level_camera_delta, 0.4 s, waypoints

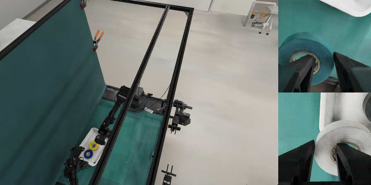R -268 1355 490, 2 100 1, -93 1 36, 25. L -452 1330 233, 1 100 0, 100 -1 0, 22. Camera 1459, 0 82 58, 100 0 0

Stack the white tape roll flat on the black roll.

R432508513500507500475 L500500500500500500478
